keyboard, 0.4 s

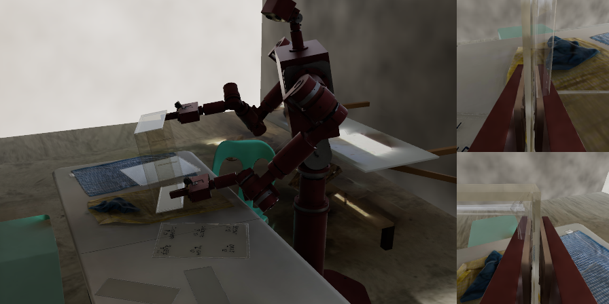R -257 622 2108, -98 18 -4, -4 1 100, 2. L -205 851 1866, -97 25 -4, -4 1 100, 3. Base. Head 22 60. Camera 951, 0 34 94, 100 0 0

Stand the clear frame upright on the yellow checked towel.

R> d3 f5 s3 q2 j4 x2 L> a8 f9 s2 q1 j5 x3
